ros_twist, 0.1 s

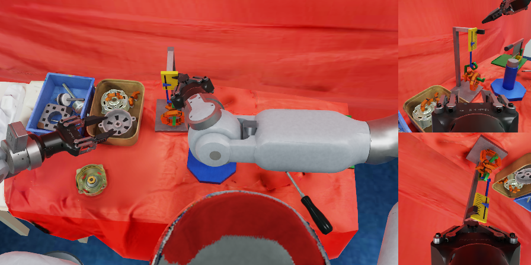R 537 129 276, 77 34 -54, -52 83 -22, 0. L 452 303 161, 61 -69 -37, -75 -66 -1, 45. Camera -33 21 1107, 46 5 -89, 12 -99 0

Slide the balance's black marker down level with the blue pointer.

right_twist: {linear: {x: 0.014, y: 0.007, z: -0.017}, angular: {x: 0.00, y: 0.00, z: 0.00}}
right_gripper: {position: 0.000}
left_twist: {linear: {x: 0.000, y: 0.000, z: 0.000}, angular: {x: 0.00, y: 0.00, z: 0.00}}
left_gripper: {position: 0.046}
